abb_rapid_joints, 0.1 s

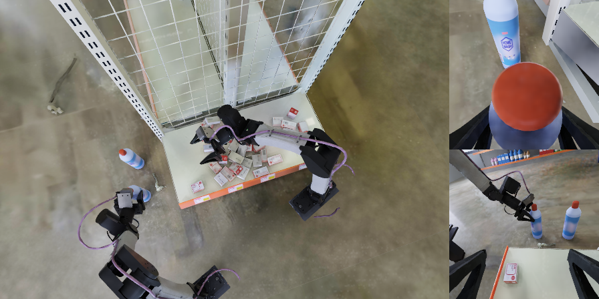R joints 20 110 75 5 -57 -17, 408 -9 224, 15 95 -28, 97 -20 -16, 89. L joints 12 126 60 21 39 30, 488 310 27, 68 -49 -54, -58 -82 1, 61. Camera 145 73 1075, 23 -18 -95, -62 -79 0
T_ROB_R: MoveAbsJ [20.3,110.0,74.7,4.7,-56.9,-16.5], vmax, fine, tool0;
T_ROB_R: g_MoveTo 88.8;
T_ROB_L: MoveAbsJ [12.3,125.6,60.1,21.3,38.8,30.4], vmax, fine, tool0;
T_ROB_L: g_MoveTo 61.1;

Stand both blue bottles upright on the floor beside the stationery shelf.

T_ROB_R: MoveAbsJ [19.9,109.8,73.8,1.5,-57.3,-16.7], vmax, fine, tool0;
T_ROB_R: g_MoveTo 89.2;
T_ROB_L: MoveAbsJ [12.2,126.0,59.9,18.4,37.2,30.3], vmax, fine, tool0;
T_ROB_L: g_MoveTo 89.3;
